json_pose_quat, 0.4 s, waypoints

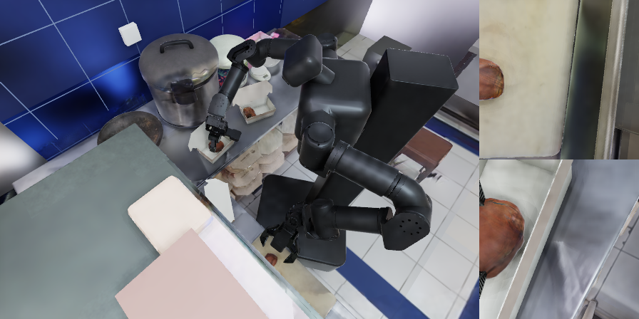R 441 -64 35, 12 -14 -98, 10 99 -12, 54. L 47 464 111, 21 44 -87, 90 -43 1, 95. Camera 121 708 1194, 12 -52 -84, -97 -23 0
{"right": {"position": [0.441, -0.064, 0.035], "rotation": [0.065, 0.045, 0.995, -0.065], "gripper": 0.054}, "left": {"position": [0.047, 0.464, 0.111], "rotation": [0.133, -0.817, -0.519, -0.214], "gripper": 0.095}}

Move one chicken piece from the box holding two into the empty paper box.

{"right": {"position": [0.440, -0.065, 0.032], "rotation": [0.064, 0.046, 0.995, -0.065], "gripper": 0.080}, "left": {"rotation": [0.132, -0.819, -0.517, -0.210]}}
